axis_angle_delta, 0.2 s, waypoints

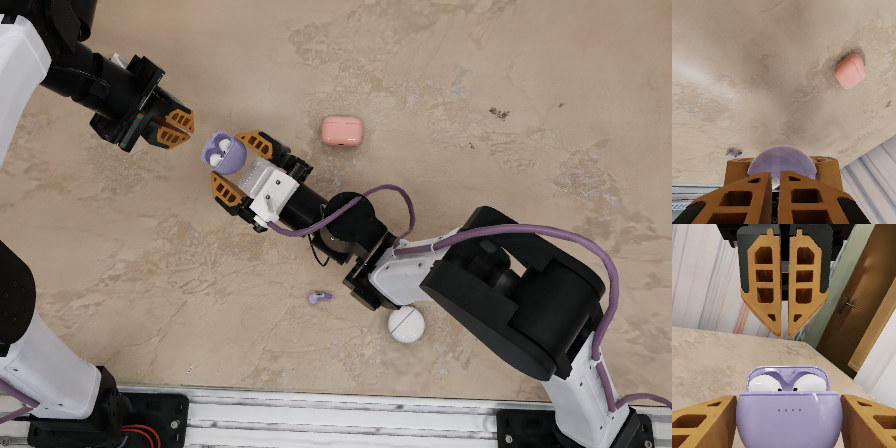R 318 153 140, 54 83 12, 76 -54 36, 49. L 340 211 169, -1 -56 -83, 76 -54 36, 0. Camera 18 16 802, 31 0 -95, 4 -100 1

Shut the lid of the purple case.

right position: 0.0 0.0 -0.3; rotation: -0.80 0.44 -0.41 0.5; gripper: 4.2
left position: 0.1 0.0 -0.2; rotation: -0.96 0.26 0.13 0.3
